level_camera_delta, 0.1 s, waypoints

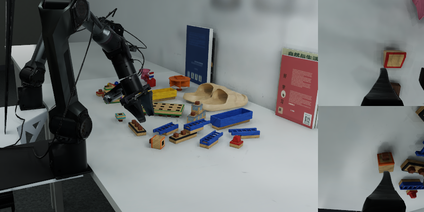R -36 362 1039, 42 89 -14, 47 -9 88, 47. L -163 388 1744, 17 97 20, 75 0 -66, 48. Camera 451, 0 30 95, 100 -1 0

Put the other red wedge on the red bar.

R506518480487493498501 L500498502501500499502
